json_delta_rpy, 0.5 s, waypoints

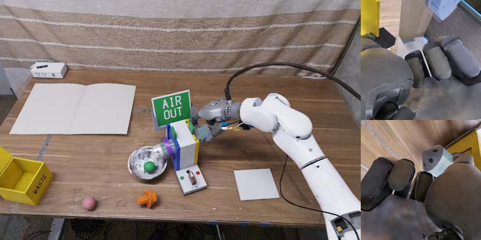R 581 -94 126, -9 24 -97, -94 -33 0, 46, tips -17 -139 238, -16 -193 238, 4 -138 136, 28 -137 128, 36 -151 114. L 481 611 211, 16 19 -97, 64 73 25, 73, tips -64 128 223, -63 211 223, -24 140 124, -1 144 121, 16 150 113. Camera 27 -1 824, 66 -2 -75, -1 -100 1

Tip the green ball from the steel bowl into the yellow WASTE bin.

{"right": {"position": {"x": 0.0, "y": 0.3, "z": 0.3}, "rotation": {"roll": 0.1, "pitch": 0.0, "yaw": 0.1}, "grip": 0.00, "thumb": {"thumb_x": -0.2, "thumb_y": 0.8, "thumb_z": 0.1}, "index": {"index_x": 0.1, "index_y": 0.1, "index_z": 0.0}}, "left": {"position": {"x": -6.3, "y": -37.9, "z": 20.7}, "rotation": {"roll": -0.2, "pitch": -0.4, "yaw": -1.4}, "grip": 0.80, "thumb": {"thumb_x": 0.1, "thumb_y": 0.2, "thumb_z": 0.0}, "index": {"index_x": 0.1, "index_y": -0.3, "index_z": 0.0}}}
